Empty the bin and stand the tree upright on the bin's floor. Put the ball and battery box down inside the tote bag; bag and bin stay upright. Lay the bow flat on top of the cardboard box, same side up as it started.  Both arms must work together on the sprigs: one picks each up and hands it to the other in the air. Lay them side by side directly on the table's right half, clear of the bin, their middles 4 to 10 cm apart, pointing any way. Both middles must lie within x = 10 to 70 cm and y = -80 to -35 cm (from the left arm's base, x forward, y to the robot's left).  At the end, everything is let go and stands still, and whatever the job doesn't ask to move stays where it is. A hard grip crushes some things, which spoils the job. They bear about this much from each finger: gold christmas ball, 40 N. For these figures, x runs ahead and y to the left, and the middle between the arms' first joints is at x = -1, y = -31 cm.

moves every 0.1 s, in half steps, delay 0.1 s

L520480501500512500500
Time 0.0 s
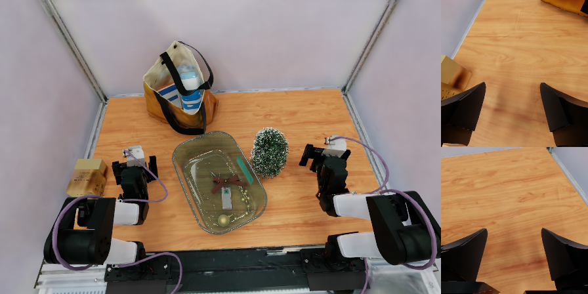C557 R586697376516523596599501484088 L418703365466526590594519530088

L540462502499522498500
L580426501498544497500
L615400502497562495500
L647396499487580499492
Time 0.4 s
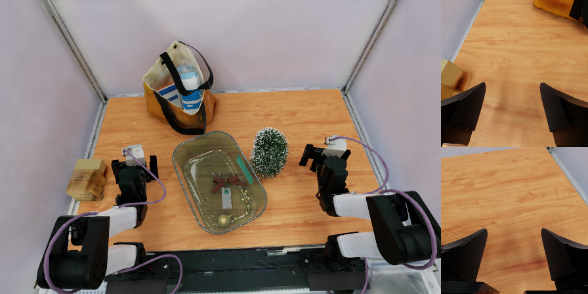C557 R586697376516523596599501484088 L422696364474525593596517522088

L661412488475588502492
L665450468461592510460
L663474455452594515460
L657490442451594521460
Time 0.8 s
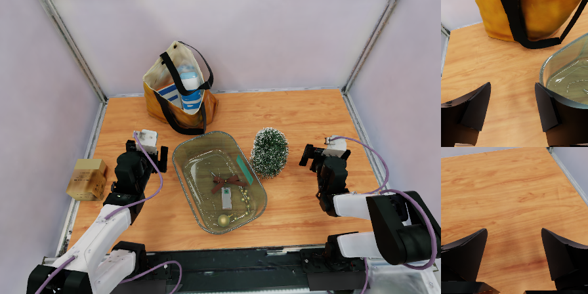C557 R586697376516523596599501484088 L446676365516529594596518478046

L650492437452594523484
L645500436454594524492
L640504432454592524500
L635506428454592521500
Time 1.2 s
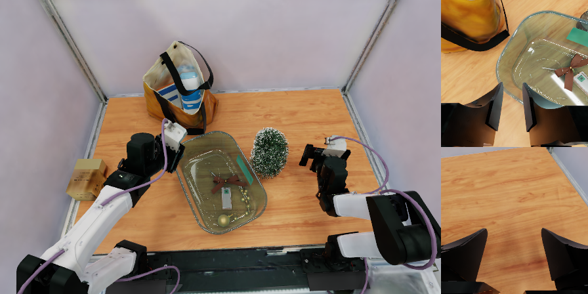C557 R586697376516523596599501484088 L465673360545548575579519441031

L631506426455592519500
L618510428460584515500
L605514431463578513500
L575526440471558507500
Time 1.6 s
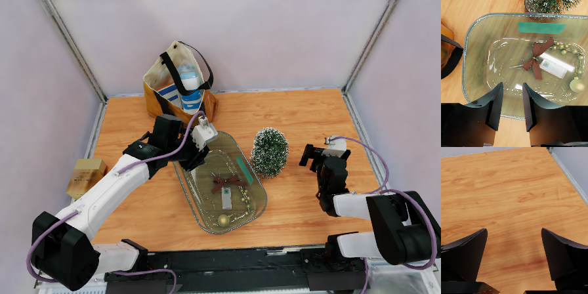C557 R586697376516523596599501484088 L485675354564567538543509410031

L555530453481540503500
L531526464487524499500
L525516476493516497500
L518512480495512496500
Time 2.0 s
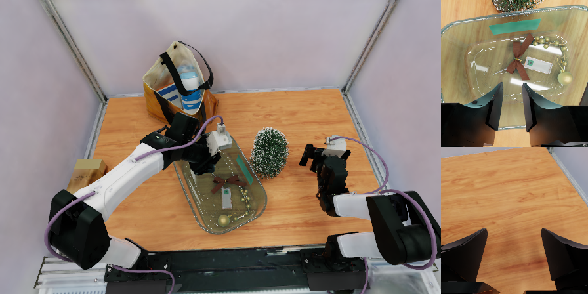C557 R586697376516523596599501484088 L490679351566571525531504405031

L515510483495510496500
L515506483495510496500
L516502484495510496500
L516502484497510495500
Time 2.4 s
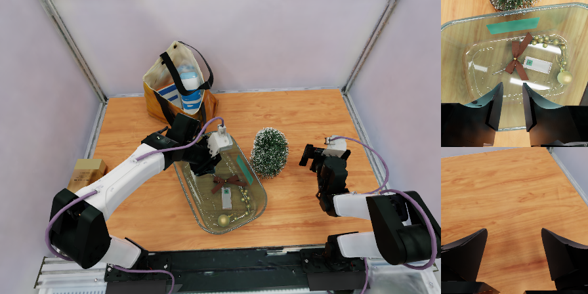C557 R586697376516523596599501484088 L491680350566572524530504405031

L516502484497510495500
L516500484497510495500
L516500484497510495500
L515500483495510496500
L515500483494508494500
L515500483494508494500
L515500483495508496500
L515500483495508496500
L529526478493514493500
L543550474492518491500
L549576479490518492500
L548588489493516493500
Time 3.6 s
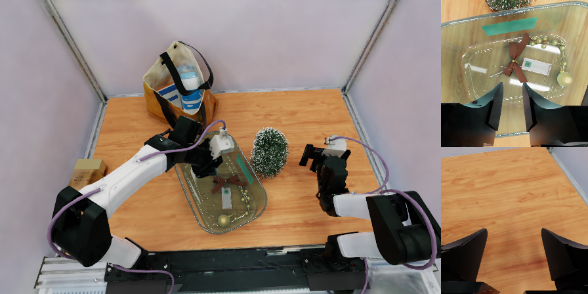C557 R586697376516523596599501484088 L493687349567572519527501404031

L543566500496512491500
L542562505500510490500
L545560506502510489500
L541552504500510490500
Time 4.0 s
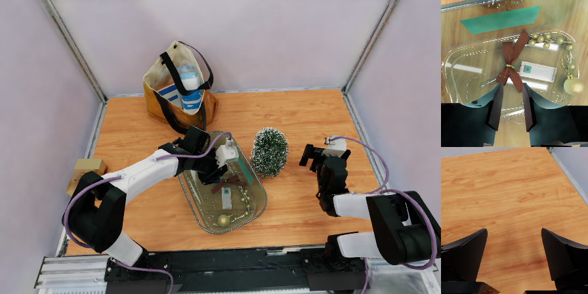C557 R586697376516523596599501484088 L496699350567573517524500403031

L538554499499508491500
L533544499500506493500
L532538498502506492500
L527526494500504493500
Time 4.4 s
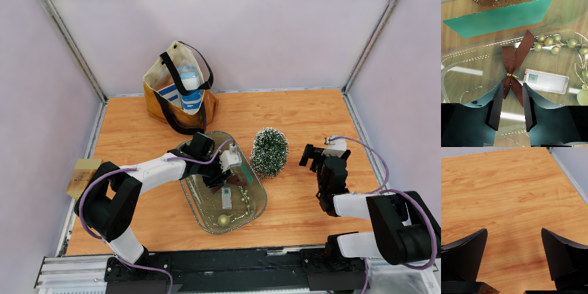C557 R586697376516523596599501484088 L499708351567572516523500403031

L523522494498504494500
L520518494498502494500
L519522492
L517526489
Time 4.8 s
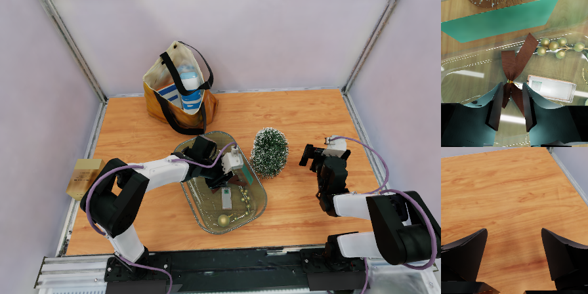C557 R586697376516523596599501484088 L501711352569571517523502403031

L515524487
L513516487
L512512485494502499500
L505508489496502501500
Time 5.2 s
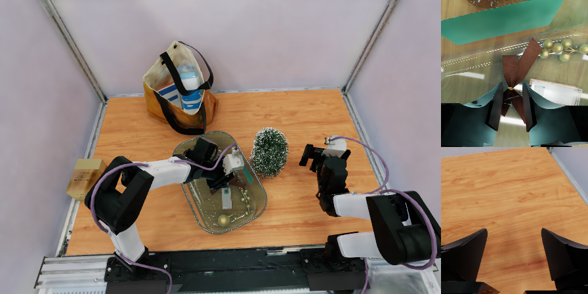C557 R586697376516523596599501484088 L502713353569570518523502403031

L503506493498500501500
L499504498
L499504498
L501504497
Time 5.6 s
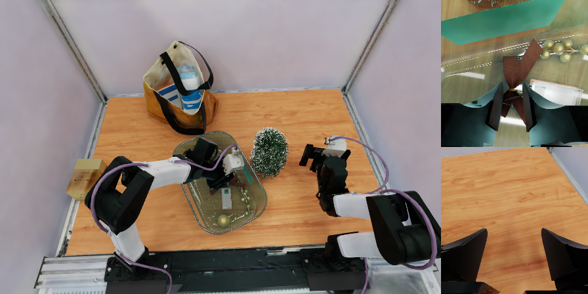C557 R586697376516523596599501484088 L502713353569570518523502403031

L501504497
L501504497
L501504497
L501504497
L501504497
L501504497
hold
L501504497
L501502497
L501502497
hold
L501502497
L501502497498500501494
L501502497498500501494
L501502497498500501488
L499502498498500501488
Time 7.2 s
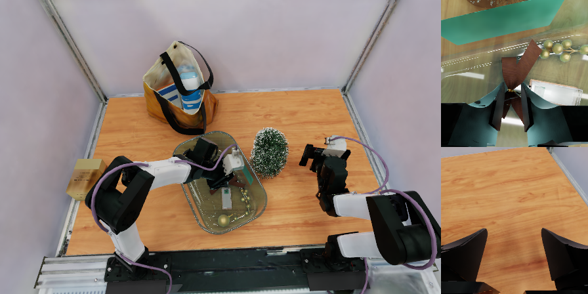C557 R586697376516523596599501484088 L502713353569570518523502403024

L499502498498500501488
L499502498498500501489
L499502498499500503490
L499502498499500503490
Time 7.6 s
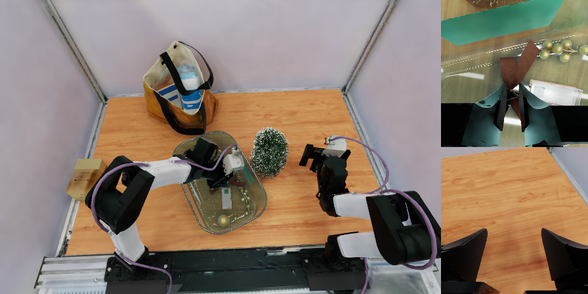C557 R586697376516523596599501484088 L502713353569570517523502403019

L499502498499500503504
hold
hold
hold
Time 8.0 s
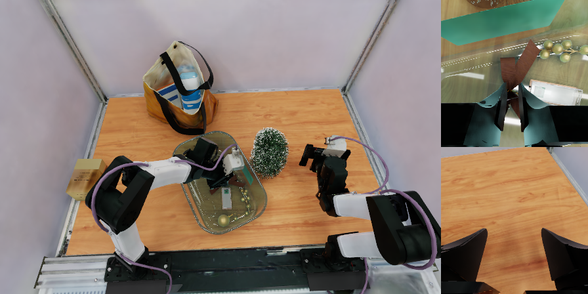C557 R586697376516523596599501484088 L502713353569570517523502403018

hold
hold
hold
hold
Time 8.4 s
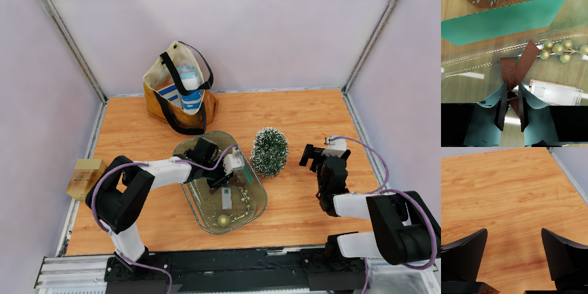C557 R586697376516523596599501484088 L502713353569571517523502403018

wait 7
L498468504503500498500
L495434511507500496500
L471398515508492497500
L447364521513486498500
L416338533516472499500
L390334541517460500500
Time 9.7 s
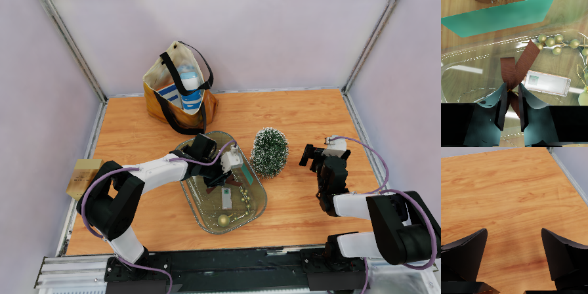C557 R586697376516523596599501484088 L496702352565573520527503404018

L365354533514454503500
L355374521511450505500
L345396513508448504500
L341404511508446504500
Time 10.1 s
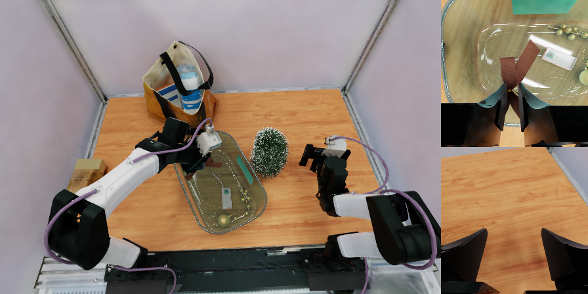C557 R586697376516523596599501484088 L475684357555574539549509413018

L337416509509446503500
L333424507511446502500
L334438504512446499500
L335444503513446498500
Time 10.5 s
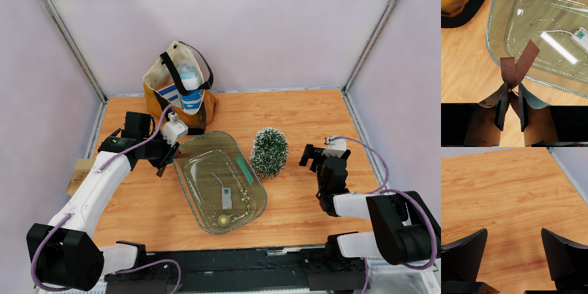C557 R586697376516523596599501484088 L449676357538576553573511432018

L340454502515448497500
L345460503517450496500
L345470511520452494500
L346476519524456493500
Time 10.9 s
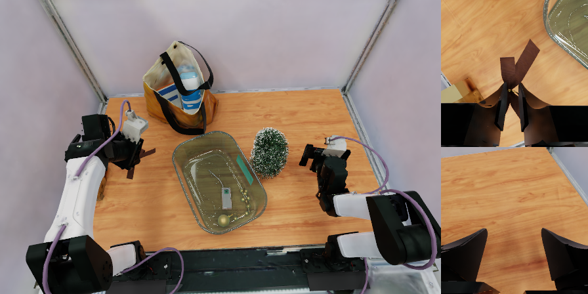C557 R586697376516523596599501484088 L422675355518577561591511459018

L345486521524458493500
L342496523524458493500
L339506519526458492500
L335508517529458493500
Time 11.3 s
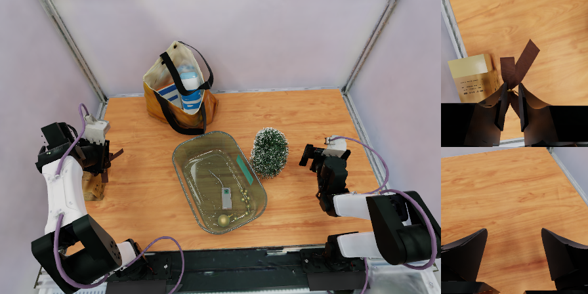C557 R586697376516523596599501484088 L397680353503576564599507487018

L356522515529464493500
L378538513526468492500
L423532518524482496500
L459528521523492499500
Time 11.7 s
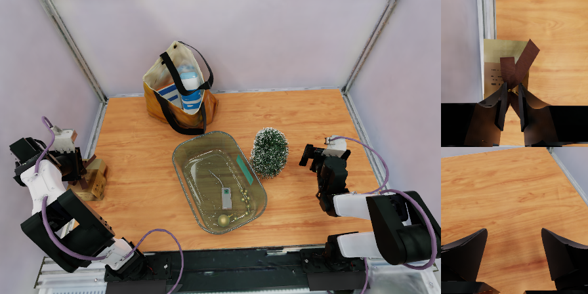C557 R586697376516523596599501484088 L377689351493575566600502509018

L484508526523500501500
L488498525522502504500
L490490524519502504500
L490490521519500504500
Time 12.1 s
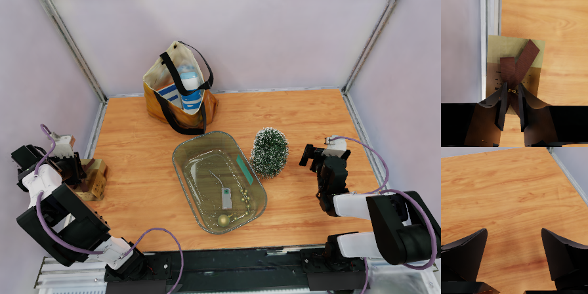C557 R586697376516523596599501484088 L376693352492574567600502509018

L492488517518500502500
L494486516517500500500
L497488509512500499500
L499494506507500500500
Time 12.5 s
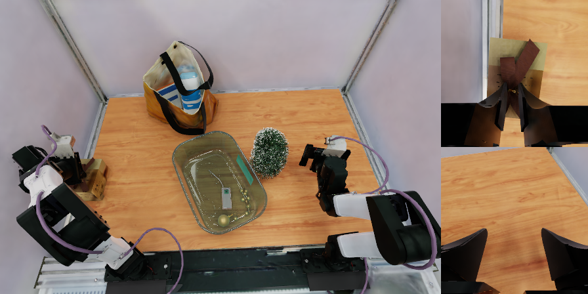C557 R586697376516523596599501484088 L375694352492573568600502509018

L499494506507500500500
L498494504507500500500
L498494504507500500500
L498494504507500500500
L498494504507500500500
L498494504507500500500
L499494506507500500500
L499494506507500500500
L502494506507502500500
L501494504
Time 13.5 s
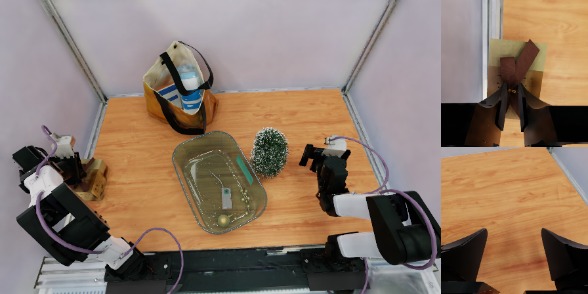C557 R586697376516523596599501484088 L375694353492572569600503509018

L502492503
L502492503
L502494503
L502494503504500499517
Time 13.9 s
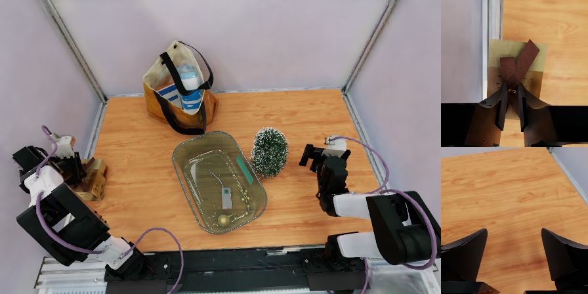C557 R586697376516523596599501484088 L375694353492572569600503509017

L502494503504500499517
L502494503504500499514
L499492503
L499490503
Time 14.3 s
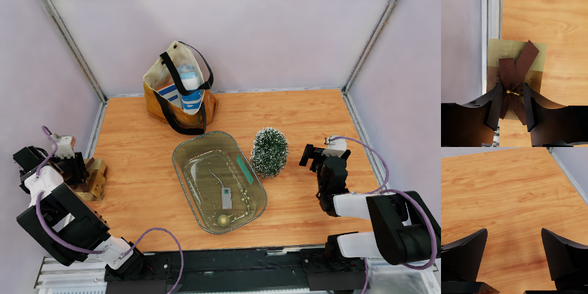C557 R586697376516523596599501484088 L376694353492572569600502509034

L499490503
L501490504
L497456507507500503500
L494422509511500505500
L502384506507498507500
L511350505506496508500
L560356493494490509500
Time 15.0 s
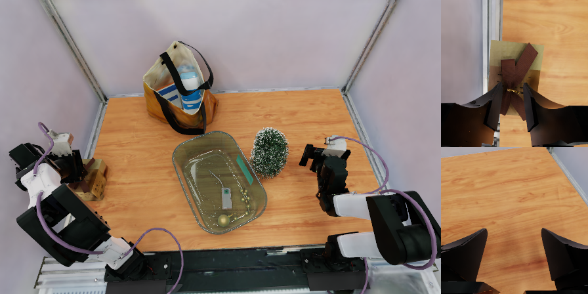C557 R586697376516523596599501484088 L375685353491572569600503510034

L608384478481486508500
L654426463472486502500
L659448453467482501500
L647460446470480501500
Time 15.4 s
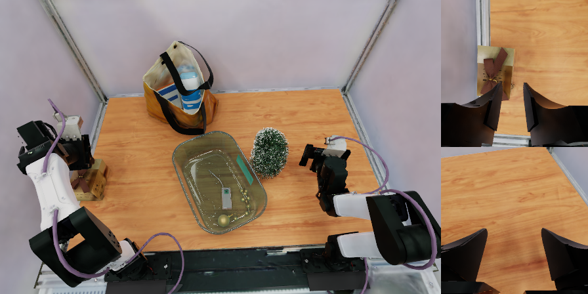C557 R586697376516523596599501484088 L393672353490576564600506508034

L640466446472480502500
L636474444478484503514
L636476447481486503514
L633484451485488503517
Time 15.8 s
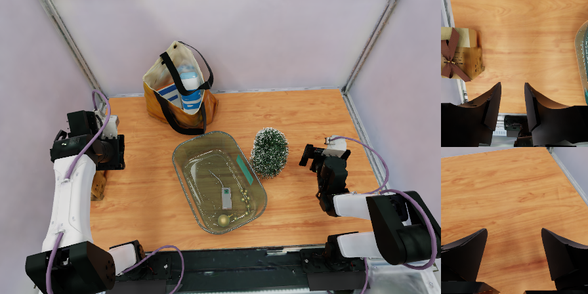C557 R586697376516523596599501484088 L423670346493586550600506503047

L634490455488488503508
L632498459492488503505
L632504464494488502500
L634512470498486501500
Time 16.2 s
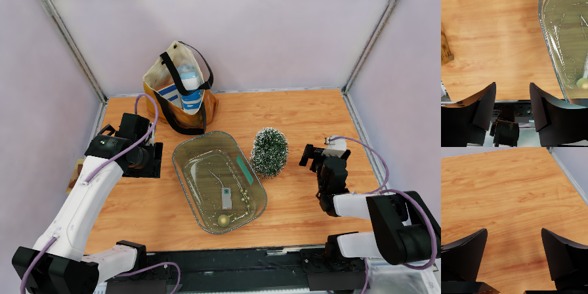C557 R586697376516523596599501484088 L448673339496591542600506495054

L636518476502484499500
L642522481509482496500
L645526486514480493500
L646534491518478490500
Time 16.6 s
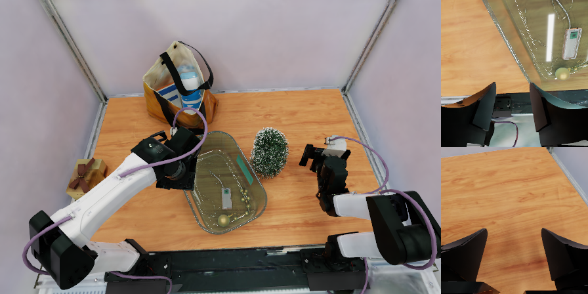C557 R586697376516523596599501484088 L471680331496593536599507492054

L648540494520476487500
L629540502520476487500
L612538509520476487500
L579530524521478488500
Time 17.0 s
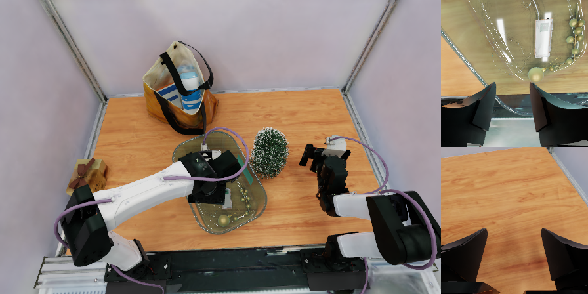C557 R586697376516523596599501484088 L490691325495593536600507496054

L556526532518482490500
L534514535517488493500
L519508531514492495500
L510500525513494498500
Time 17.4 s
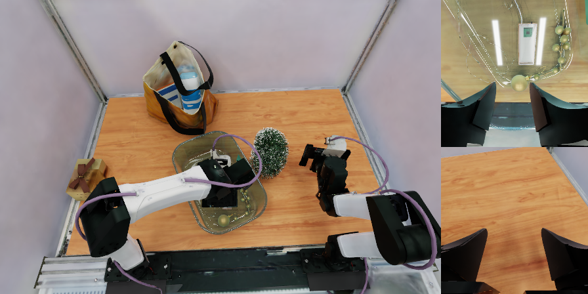C557 R586697376516523596599501484088 L496696327495592538600504502054

L503496522512496499500
L498496518511496502500
L497496517511496502500
L494496516509496503500
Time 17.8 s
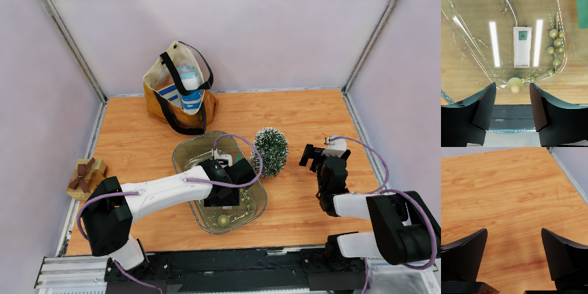C557 R586697376516523596599501484088 L498696328497592539600502502054

L494496516509496503500
L493496514509496503500
L493496514509496503500
L493496514509496503500
L493496514509496503500
L493496514509496503500
L495496513509496503500
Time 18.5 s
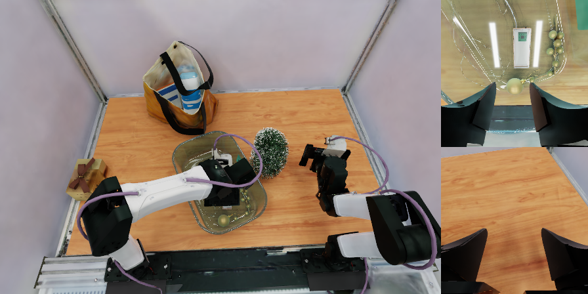C557 R586697376516523596599501484088 L498696328497591540600502503054

L494498509507498503500
L496498505
hold
hold
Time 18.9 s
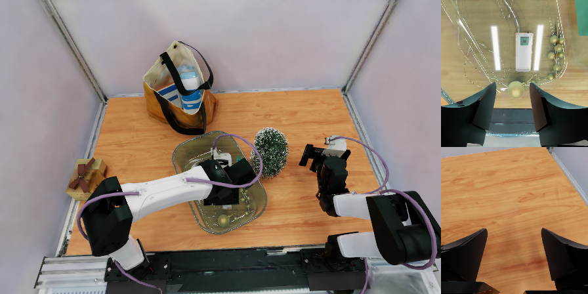C557 R586697376516523596599501484088 L497696329495590542600503504054

hold
hold
L512520514500498500500
L522540529
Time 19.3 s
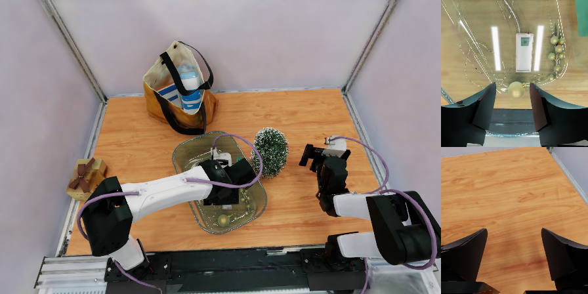C557 R586697376516523596599501484088 L497696330495590543600503504054

L521542527
L521550527
L517542525
L514542524
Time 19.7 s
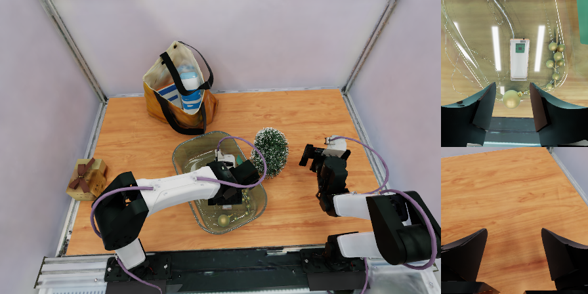C557 R586697376516523596599501484088 L500703332494590543600504505054

L510542522501498497500
L507528517
L507522514
L506520513
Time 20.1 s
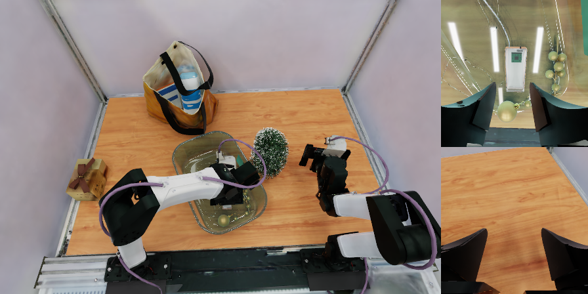C557 R586697376516523596599501484088 L501708334494590543600503506054

L505524511
L501528509
L500526510
L500524510
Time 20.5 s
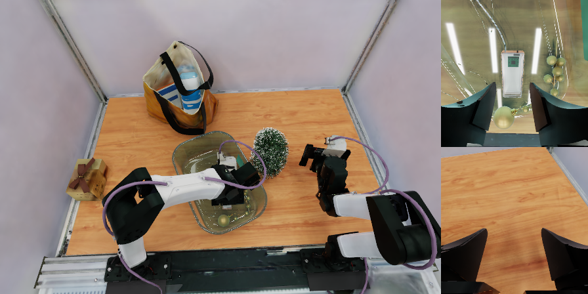C557 R586697376516523596599501484088 L502712335495590543600502507054

L501520509
L500514507
L499508506
L498506504
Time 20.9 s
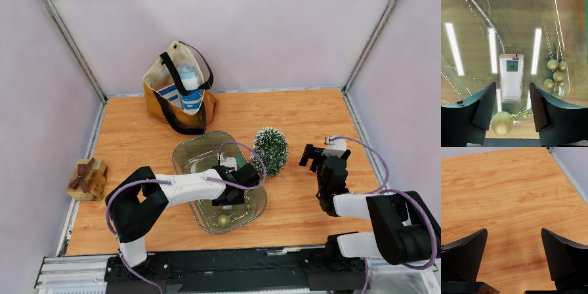C557 R586697376516523596599501484088 L503713336495590544600502507054

L498506504
L497506502
L495506503
L495506503
L495506503
L497506502
L497506502
L497506502
L498504501
